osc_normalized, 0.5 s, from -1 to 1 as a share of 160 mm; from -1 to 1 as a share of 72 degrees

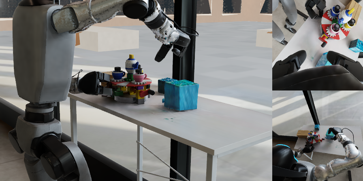R 321 -171 198, -5 64 -77, 86 42 29, 42, tips -27 53 126, -27 102 119, -53 38 50. L 293 54 35, 86 -21 -46, -19 -98 9, 0, tips 18 81 117, 19 85 120, 50 39 48. Camera -589 -1060 372, 65 72 -22, 74 -67 1

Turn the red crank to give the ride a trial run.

[0.000, 0.000, 0.000, 0.000, 0.000, 0.000, 0.00, 0.000, 0.000, 0.000, 0.000, 0.000, 0.000, 0.000, 0.000, 0.000, 0.063, -0.013, 0.000, 0.000, 0.000, 0.000, 1.00, 0.000, 0.000, 0.000, 0.000, 0.000, 0.000, 0.000, 0.000, 0.000]
